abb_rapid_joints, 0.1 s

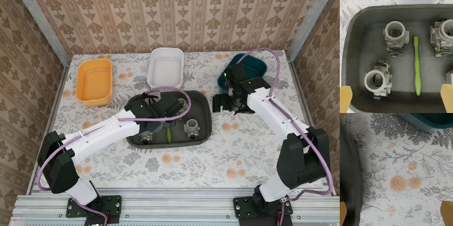R joints 14 90 73 -54 4 19, 337 -211 143, 32 2 -95, -2 -100 -3, 93. L joints -55 92 78 -57 -31 -53, 283 79 176, 57 10 -82, 11 -99 -4, 94. Camera -154 -19 956, 50 4 -86, 1 -100 -5
T_ROB_R: MoveAbsJ [13.8,90.2,73.0,-54.1,4.2,18.7], vmax, fine, tool0;
T_ROB_R: g_MoveTo 93.3;
T_ROB_L: MoveAbsJ [-55.2,92.2,78.1,-57.0,-31.2,-52.5], vmax, fine, tool0;
T_ROB_L: g_MoveTo 93.9;

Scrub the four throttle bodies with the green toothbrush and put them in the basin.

Stop;
